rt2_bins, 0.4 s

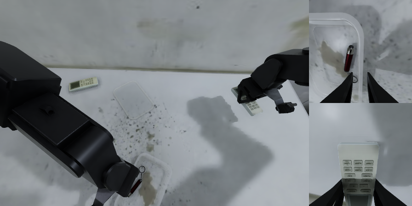R 483 -305 82, 0 -1 -100, -33 94 -1, 43. L 234 102 35, -9 -20 -98, 42 88 -22, 23. Base. Camera 220 27 500, 50 -1 -86, 0 -100 1

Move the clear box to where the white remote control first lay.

0 128 128 128 128 128 128 255 126 128 126 129 129 127 192 128 128 128
